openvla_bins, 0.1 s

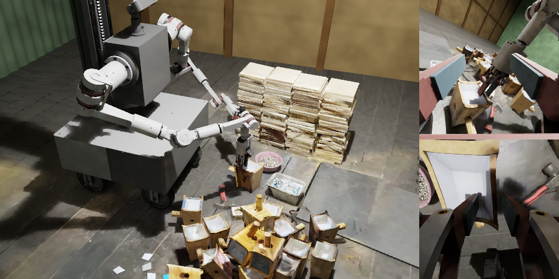R 170 135 2030, 2 76 64, -63 51 -58, 33. L 191 -69 2060, 35 56 -75, -81 -23 -54, 61. Camera 1412, 0 -83 -56

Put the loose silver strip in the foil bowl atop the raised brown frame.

125 121 116 127 128 128 110 128 128 128 128 128 128 203
